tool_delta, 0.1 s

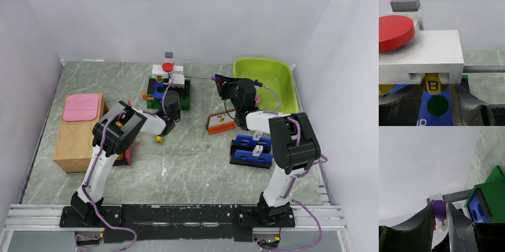R 145 766 679, -20 21 96, -1 98 -22, 16. L -24 811 702, 5 -8 100, 100 2 -5, 35. Camera 946, 3 86 51, 100 -4 0

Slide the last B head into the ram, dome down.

R500500500500500500493 L500500500500500500518
